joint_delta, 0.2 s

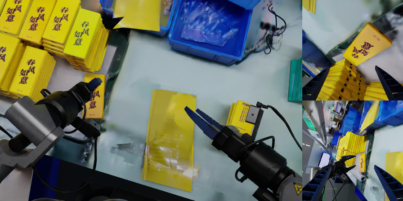R joints 7 -25 -2 -115 85 -61 85, 333 -73 238, 45 87 -23, 22 -36 -91, 96. L joints 8 37 -13 -131 -163 -72 8, 335 244 99, 52 -6 -85, -67 59 -45, 102. Camera 175 -6 1013, 20 6 -98, 28 -96 0

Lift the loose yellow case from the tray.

R482507507530479489502499 L470524469514499487510500
